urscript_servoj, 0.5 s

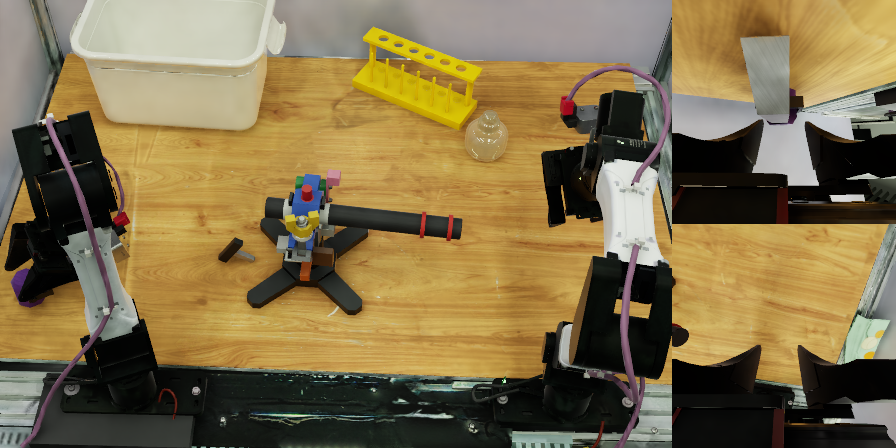R joints -10 59 50 -48 -11 -17, 239 -325 158, 56 9 -82, 17 -99 1, 55. L joints 22 96 50 -49 -29 81, 176 499 54, -27 42 -87, -86 -52 1, 66. Camera -668 0 1199, 64 2 -77, 3 -100 0
servoj([-0.1740, 1.0241, 0.8751, -0.8449, -0.1849, -0.2956]) # right
rq_move(98) # right
servoj([0.3845, 1.6777, 0.8682, -0.8535, -0.5104, 1.4084]) # left
rq_move(67) # left

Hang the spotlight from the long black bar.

rq_move(97) # right
servoj([0.3931, 1.6909, 0.8520, -0.7939, -0.5033, 1.4224]) # left
rq_move(66) # left
